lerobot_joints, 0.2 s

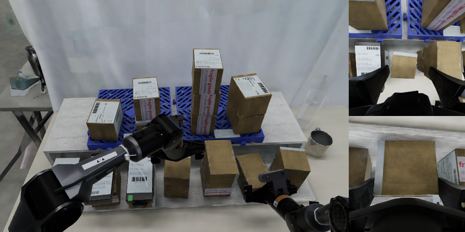R joints -24 86 -8 -22 -39 8, 293 -290 83, 81 12 -58, -15 99 0, 99. L joints -50 108 -96 10 62 -53, 319 -24 201, 34 -16 -93, -2 -99 17, 98. Camera -131 0 828, 71 -1 -71, -2 -100 0
{"right_j1.pos": -23.8, "right_j2.pos": 86.0, "right_j3.pos": -8.5, "right_j4.pos": -21.9, "right_j5.pos": -39.1, "right_j6.pos": 7.9, "right_grip.pos": 99, "left_j1.pos": -50.0, "left_j2.pos": 107.9, "left_j3.pos": -95.6, "left_j4.pos": 9.8, "left_j5.pos": 62.4, "left_j6.pos": -52.8, "left_grip.pos": 98}

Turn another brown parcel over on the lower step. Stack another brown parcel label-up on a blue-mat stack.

{"right_j1.pos": -23.8, "right_j2.pos": 86.0, "right_j3.pos": -8.5, "right_j4.pos": -21.9, "right_j5.pos": -39.1, "right_j6.pos": 7.9, "right_grip.pos": 100, "left_j1.pos": -51.9, "left_j2.pos": 109.1, "left_j3.pos": -95.7, "left_j4.pos": 12.8, "left_j5.pos": 65.0, "left_j6.pos": -52.1, "left_grip.pos": 100}
